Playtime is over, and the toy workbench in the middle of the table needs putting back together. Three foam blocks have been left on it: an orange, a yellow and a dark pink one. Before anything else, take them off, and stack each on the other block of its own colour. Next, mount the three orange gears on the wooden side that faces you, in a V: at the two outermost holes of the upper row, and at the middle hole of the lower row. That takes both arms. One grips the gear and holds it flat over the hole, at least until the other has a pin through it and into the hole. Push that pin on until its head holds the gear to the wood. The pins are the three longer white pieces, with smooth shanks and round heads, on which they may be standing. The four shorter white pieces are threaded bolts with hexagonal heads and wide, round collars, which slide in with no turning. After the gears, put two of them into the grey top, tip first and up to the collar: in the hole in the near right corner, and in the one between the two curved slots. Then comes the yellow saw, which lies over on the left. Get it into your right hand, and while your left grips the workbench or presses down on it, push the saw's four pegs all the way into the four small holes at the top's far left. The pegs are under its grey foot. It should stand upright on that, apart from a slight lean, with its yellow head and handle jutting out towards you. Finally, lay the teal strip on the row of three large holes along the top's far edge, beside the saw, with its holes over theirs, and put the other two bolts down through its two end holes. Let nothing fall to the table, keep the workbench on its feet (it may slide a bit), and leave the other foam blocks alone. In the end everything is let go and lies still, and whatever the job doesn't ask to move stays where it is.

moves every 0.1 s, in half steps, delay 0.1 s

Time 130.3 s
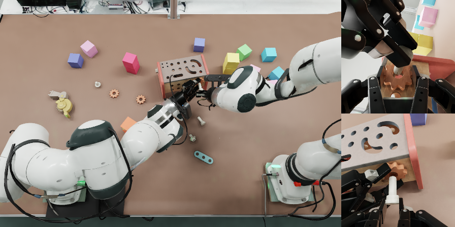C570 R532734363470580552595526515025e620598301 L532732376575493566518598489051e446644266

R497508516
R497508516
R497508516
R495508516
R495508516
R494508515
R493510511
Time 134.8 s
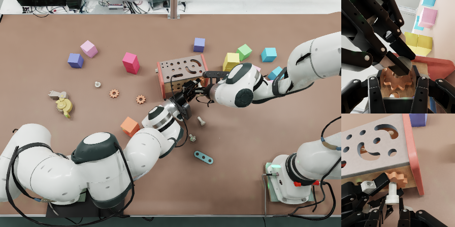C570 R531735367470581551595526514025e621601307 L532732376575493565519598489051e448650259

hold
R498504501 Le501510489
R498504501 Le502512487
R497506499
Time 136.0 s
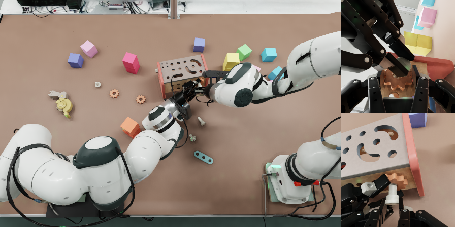C570 R531735368470580551595526514025e621601307 L532732376575493566519598489051e448652257

hold
hold
hold
hold
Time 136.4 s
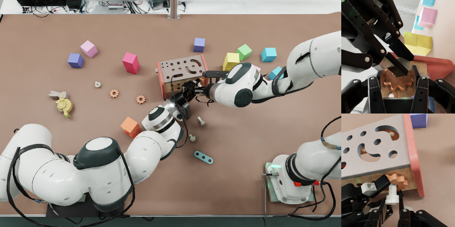C570 R531735368470580552595526515025e621601307 L532732376575493565519598489051e448652257

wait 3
R499500498
R498496501
R498496501
R498496501
R498496501
R498496501
R500496500
R499496498
R499496498
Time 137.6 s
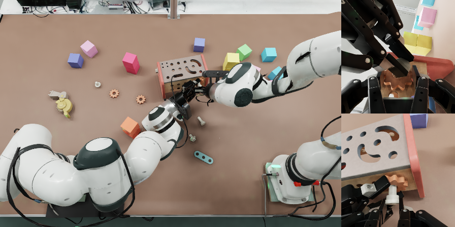C570 R531735368470580551595526515025e621601308 L532732376575493566518598489051e448652256

R499496498
R499496498
R499496498
R499496498
R499496498
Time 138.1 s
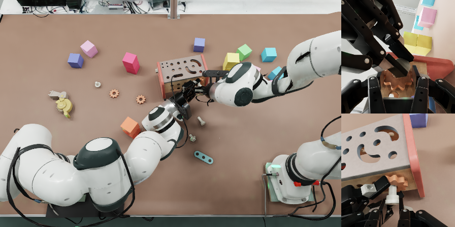C570 R531735368470581551595527514025e621601308 L532732376575493566518598489051e448652256

R499496498
R500496500497498499490
R500494500
R500494500496496499490
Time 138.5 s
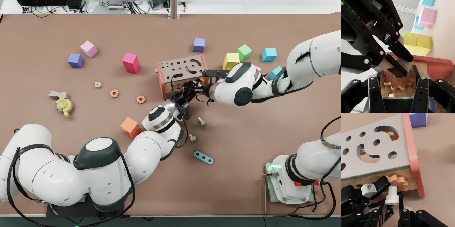C570 R531735368470581550595527514025e621601308 L532732376575493566518598489051e448652256

R501494502496496499490
R501494502495496497490
R501494502495496497490
R503496501495496497490
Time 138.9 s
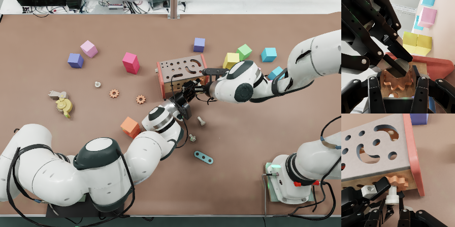C570 R531735368470583547595527514025e621601308 L532732376575493566518598489051e448652256

R501496504
R501496504496498499490
R502496506
R502496506496498499490
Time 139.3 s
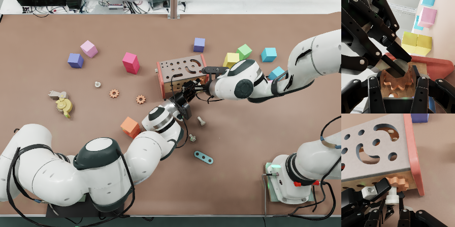C570 R531735369470584545595527514025e622601308 L532732376575493566518598489051e448652256

R502496508
R502496508496498499490
R502496508
R502498508496498499490
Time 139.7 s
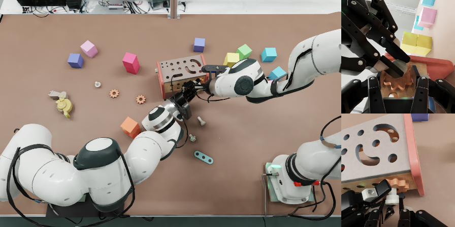C570 R530734369470586542595527514025e622601308 L532732376575493566518598489051e448652256

R502498506
R502498506
R503500503
R503500503
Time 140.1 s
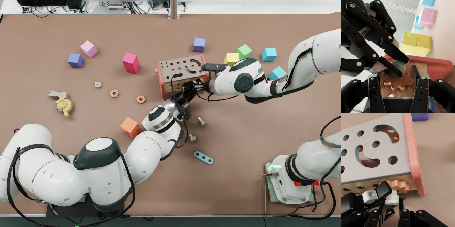C570 R530734370470586541595527514025e622601308 L532732376575493566518598489051e448652256

R503500503
R503500503
R503500503
hold
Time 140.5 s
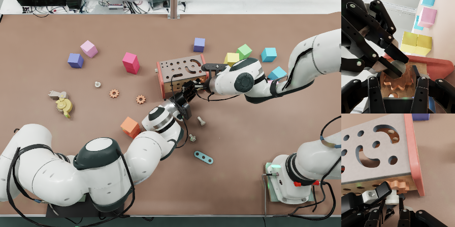C570 R531734370470586541595527515025e622601309 L532732376575493566518598489051e448652256

hold
hold
hold
hold
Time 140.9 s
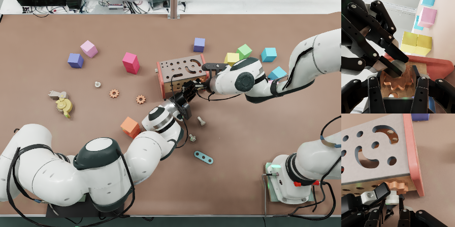C570 R531734370469586540595527515025e622602309 L532732376575493566518598489051e448652256

L500500500500500500517
L500500500500500500517
L500500500500500500517
L500500500500500500512
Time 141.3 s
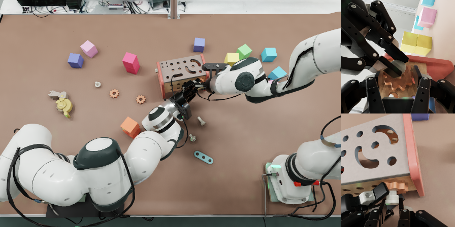C570 R531734370469586540595527515025e623602309 L532732376575493566518598489061e448652256

hold
hold
hold
hold
hold
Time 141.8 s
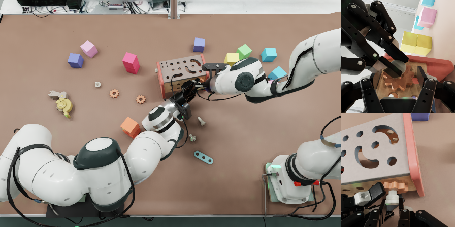C570 R531734370470586541595527515025e623602309 L532732376575493566518598489068e448652256

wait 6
R500500500500500500517 L494500496
R500500500500500500517 L489500493
R500500500500500500517 L482502489
R500500500500500500510 L476502485
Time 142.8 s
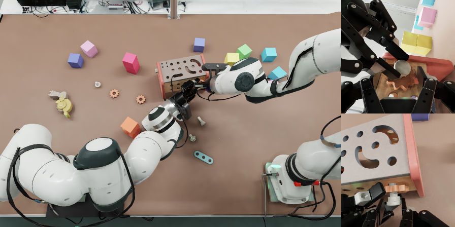C570 R531734370470586541595527515038e623602309 L532733376575493566518598489068e448652256

L462502473
L447500460
L455496464
R502500493 L452494461
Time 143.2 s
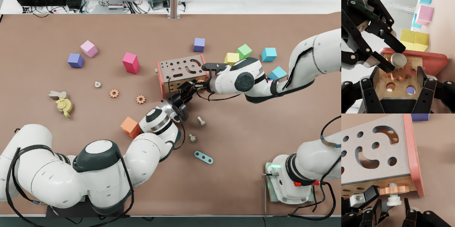C570 R531734370470586541595527515042e623602309 L527735373575494566517598489068e447652254

R503500489 L455490464
R503500484 L455488466
R503500484 L464486474
R508498479 L476484478
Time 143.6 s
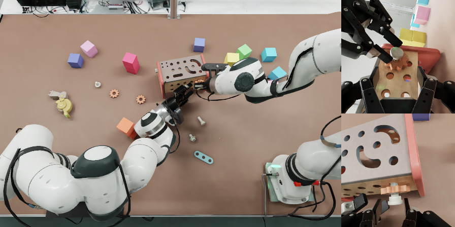C570 R530734370469586541595527515042e622602309 L522736370575494566517598489068e447652250

R510498474 L485484486
R512498477 L490482489
R513494477 L492484490
R515492476 L492484490
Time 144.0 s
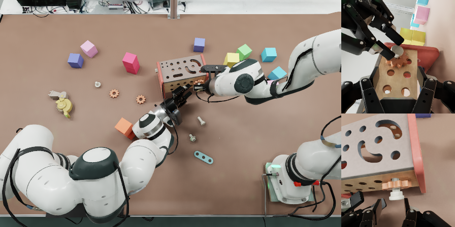C570 R530734367469587539595527516042e622601309 L521735369575494566517598489068e446651249

R517490475 L493488492
R517490480 L496492493
R517492486 L496496495
R516492491 Le499506492
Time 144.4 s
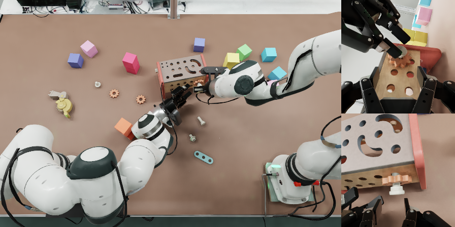C570 R530735365469587539595527516042e622601308 L520734368575493566519598489068e446649249

R517496493 Le501510491
R515494495
R515494495 L503500503
R515494495504502501460 L504500505
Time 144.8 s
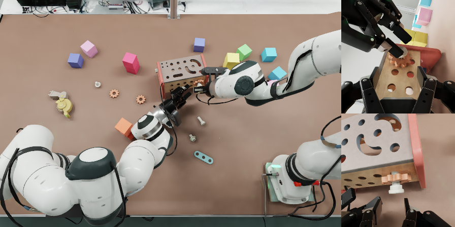C570 R530735365469587539595527515042e622601308 L519734367575493566519597488068e445648249

R515494495504502501460 L502500506
R515494495504502501460 L504502505
R515494495504502501476 L503504503
R514492498504504499492 L503506501
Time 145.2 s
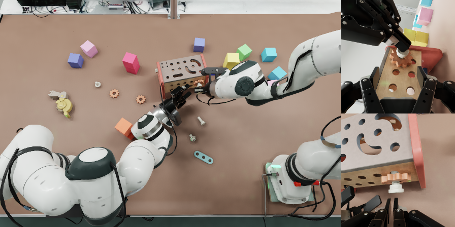C570 R530736365469587539595527516005e622601308 L519733368575493566519598489068e445649249

R512492498 L503506501
R509492501 L503506501
R506494500 L503504501
L505504503
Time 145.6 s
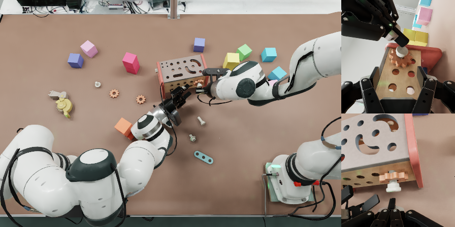C570 R532735364470586541595526515000e622600306 L519733368575493566518598490068e445649248

L505502503
R496502499 L503500503
R496504499
R493504498
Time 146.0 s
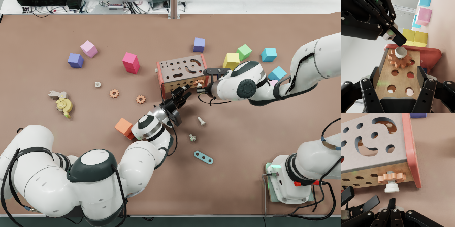C570 R533734365470586542596526515000e622600305 L520734368575493565518598490068e445650248

R493504498
R493502498
R493502498
R494502500
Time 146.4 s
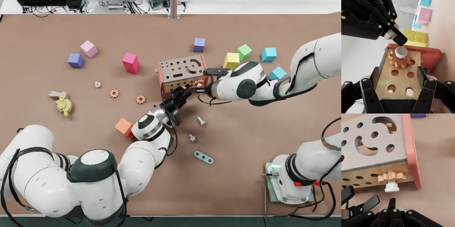C570 R533734364470586542596526515000e622600305 L520734368575493565518598489068e445650248

R496502501
R496502501
R496502501
R496502501
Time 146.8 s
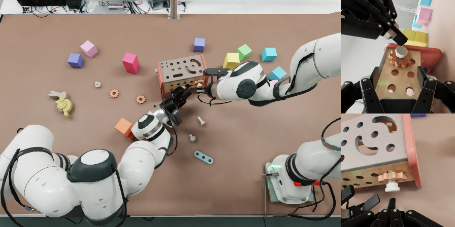C570 R532734364470586541595526515000e622600305 L520734368575493566518598489068e445650248

R496502501
R496502501
R496502501
R496504501
R498504501
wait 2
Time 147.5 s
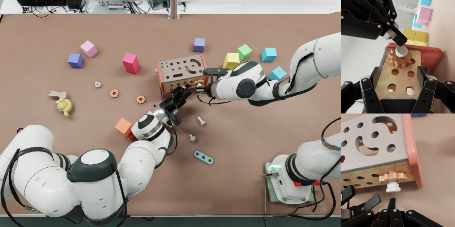C570 R532734364470586541595526514000e622600305 L520734368575493566518598489068e445650248

hold
hold
hold
hold
